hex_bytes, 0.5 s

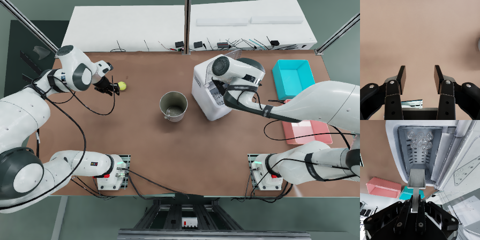R 330 700 473, 54 77 34, -48 -6 88, 19. L -416 793 442, 12 99 0, 99 -12 0, 45. Camera 1066, -1 95 32, 100 1 0

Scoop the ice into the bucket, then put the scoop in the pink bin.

88E7EE9397EB84B7E8FEB8008008008008008007FB
